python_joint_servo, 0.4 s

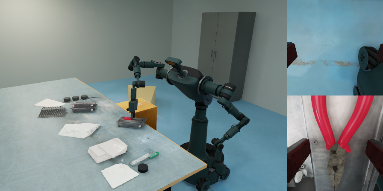R joints 54 90 142 71 110 -49 -72, 747 -120 44, 12 11 -99, -69 -70 -17, 60. L joints -82 -91 105 -104 19 45 -22, 306 402 -404, 12 0 -99, 3 -100 1, 86. Base. Camera 1586 1260 826, -53 -77 -34, -82 57 0
right.servo_j([0.948, 1.571, 2.475, 1.231, 1.915, -0.855, -1.255])
right.gripper.move(0.060)
left.servo_j([-1.431, -1.582, 1.834, -1.815, 0.325, 0.794, -0.379])
left.gripper.move(0.086)
base.move(0.000, 0.000, 0.000)

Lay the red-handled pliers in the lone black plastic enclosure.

right.servo_j([0.984, 1.559, 2.507, 1.237, 1.936, -0.900, -1.272])
right.gripper.move(0.085)
base.move(0.000, 0.000, 0.001)
